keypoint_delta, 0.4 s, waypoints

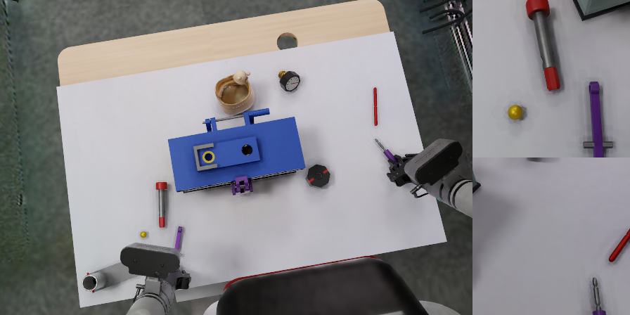R 353 968 166, -25 86 44, 78 -8 61, 11. L -135 969 -65, 4 97 25, 99 0 -15, 15. Camera 984, 0 98 18, 100 0 0

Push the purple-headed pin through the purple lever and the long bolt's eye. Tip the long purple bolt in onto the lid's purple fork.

R447466482504504488476502483 L513455541546491454577502445
